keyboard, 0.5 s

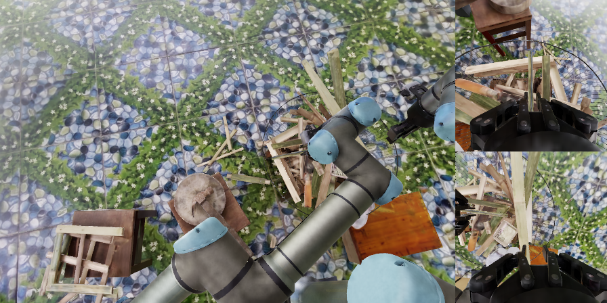R 538 720 246, 7 98 -17, 93 0 38, 42. L 282 847 240, -19 98 -4, -20 0 98, 22. Camera 1180, 0 96 27, 100 0 0

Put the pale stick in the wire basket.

R> x1 L> a67 r56 w40 i1 q12 l7 z11
